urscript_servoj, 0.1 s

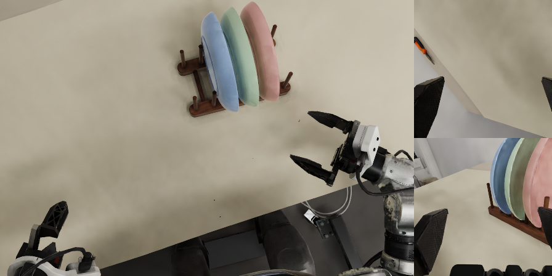R joints 7 -27 -30 -23 39 30 62, 244 -171 141, 66 75 -5, 73 -65 -19, 84. L joints 30 66 58 -25 10 -37 -70, 206 267 151, 63 -15 -76, -60 52 -60, 84. Camera 147 31 836, 20 -6 -98, -27 -96 0
servoj([0.1164, -0.4752, -0.5179, -0.3995, 0.6861, 0.5198, 1.0754]) # right
rq_move(2) # right
servoj([0.5232, 1.1484, 1.0175, -0.4360, 0.1789, -0.6376, -1.2218]) # left
rq_move(1) # left

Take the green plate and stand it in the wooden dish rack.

servoj([0.1354, -0.4701, -0.5212, -0.4051, 0.6872, 0.5189, 1.0742]) # right
rq_move(0) # right
rq_move(0) # left
